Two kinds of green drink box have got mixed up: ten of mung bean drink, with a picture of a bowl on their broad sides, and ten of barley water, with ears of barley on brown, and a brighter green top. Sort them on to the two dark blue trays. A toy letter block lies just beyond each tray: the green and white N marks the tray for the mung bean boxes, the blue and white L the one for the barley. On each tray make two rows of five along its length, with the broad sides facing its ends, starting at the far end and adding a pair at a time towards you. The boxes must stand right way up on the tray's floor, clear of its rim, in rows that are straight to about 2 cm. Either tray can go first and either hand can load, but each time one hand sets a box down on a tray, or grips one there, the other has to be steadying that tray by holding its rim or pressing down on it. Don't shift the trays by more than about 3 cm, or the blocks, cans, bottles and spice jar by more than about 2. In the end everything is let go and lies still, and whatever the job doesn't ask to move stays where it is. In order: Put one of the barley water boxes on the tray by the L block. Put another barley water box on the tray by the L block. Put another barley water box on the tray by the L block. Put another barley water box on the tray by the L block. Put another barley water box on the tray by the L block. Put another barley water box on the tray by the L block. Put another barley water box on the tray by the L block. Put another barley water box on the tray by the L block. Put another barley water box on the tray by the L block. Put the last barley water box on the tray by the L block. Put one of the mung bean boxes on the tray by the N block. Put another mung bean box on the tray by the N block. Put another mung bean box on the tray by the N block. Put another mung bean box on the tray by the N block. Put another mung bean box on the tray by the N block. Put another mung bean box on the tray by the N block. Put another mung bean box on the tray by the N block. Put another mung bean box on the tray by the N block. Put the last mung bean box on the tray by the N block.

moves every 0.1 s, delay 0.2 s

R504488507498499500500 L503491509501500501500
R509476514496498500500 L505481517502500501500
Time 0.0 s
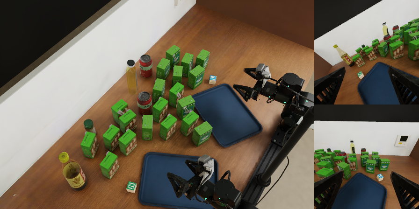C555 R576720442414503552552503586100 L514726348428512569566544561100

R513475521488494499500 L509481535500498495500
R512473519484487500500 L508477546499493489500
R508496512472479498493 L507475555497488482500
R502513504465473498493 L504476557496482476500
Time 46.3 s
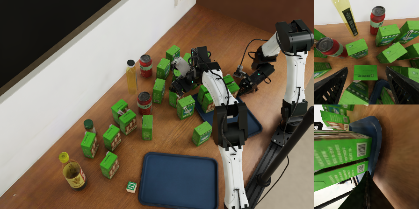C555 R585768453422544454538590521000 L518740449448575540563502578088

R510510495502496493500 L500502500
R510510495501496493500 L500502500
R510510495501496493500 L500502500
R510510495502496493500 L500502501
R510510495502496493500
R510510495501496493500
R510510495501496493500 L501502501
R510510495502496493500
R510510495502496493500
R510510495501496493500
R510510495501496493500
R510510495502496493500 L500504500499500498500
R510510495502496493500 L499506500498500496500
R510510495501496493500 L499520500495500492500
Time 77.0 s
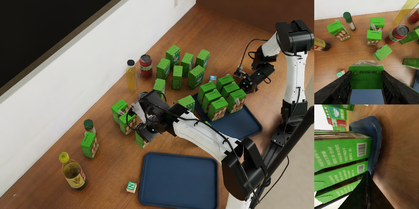C555 R585768453422544454538590521000 L492726385462585537570500571053

R510510495501496493500 L568459512507504504490
R510510495502496493500 L566460515508504504490
R510511495502496493500 L565466517507503503490
R510510495502496493500 L565471518506503502490
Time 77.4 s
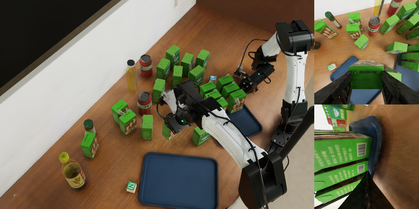C555 R585768453422544454538590521000 L517720391468585542579500562053

R510510495501496493500 L564474522507502502490
R510511495501496493500 L563475527508502503490
R510511495502496493500 L562479531509501503490
R510511495502496493500 L562483532509501502490
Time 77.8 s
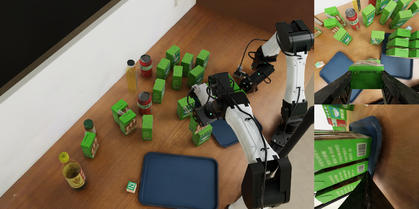C555 R585768453422544454538590521000 L542720398473586543586501552053

R510510495501496493500 L560488533509501501490
R510510495501496493500 L559490536510501501490
R510511495502496493500 L556496540510500501490
R510511495502496493500 L554502542510500500490
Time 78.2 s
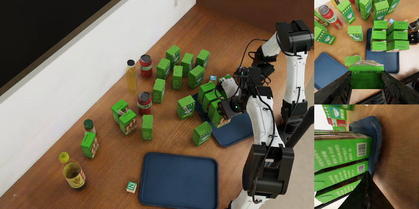C555 R585768453422544454538590521000 L565725407477587544590502543053

R510510495501496493500 L547510543510500500490
R510510495501496493500 L541514543510500500490
R510511495502496493500 L528511539509498501490
R510511495502496493500 L518506535509497501490
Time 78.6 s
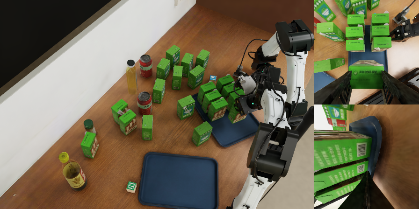C555 R585768453422544454538590521000 L582738419480586546592501538053

R510511495501496493500 L509498528509496500490
R510510495501496493500 L504491524510496500490
R510511495502496493500 L501490518509497501490
R510511495502496493500 L499492515508497501490
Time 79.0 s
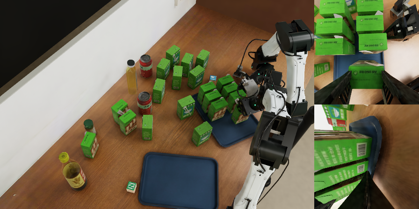C555 R585768453422544454538590521000 L587749424480587545592501538053

R510511495501496493500 L495493512506497502490
R510511495501496493500 L492494510505497502490
R510511495502496493500 L492501507502498503490
R510511495502496493500 L493507503500498503490
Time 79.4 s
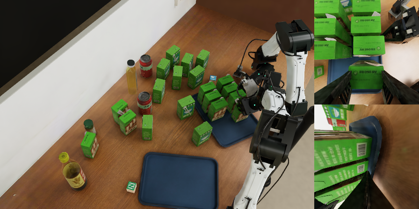C555 R585768453422544454538590521000 L588751427481586548592499539053

R510511495501496493500 L493505502
R510511495501496493500 L493505502
R510511495502496493500 L493505502
R510511495502496493500 L493505502
R510512495501496493500 L493505502
R510512495501496493500 L493505502
R510512495501496493500 L493505502
R510512495502496493500 L493505502
R510513495502496493500 L495501505501498502534
R510513495501496493500 L498497508502498502534
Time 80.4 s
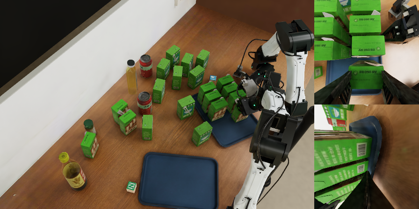C555 R585768453422544454538590521000 L588752427481585548592499539054

R510513495501496493500 L500474508504498501523
R510513495501496493500 L502446510507498500500
R510513495501496493500 L503428510510498499500
R510512495501496493500 L503421509512498498500
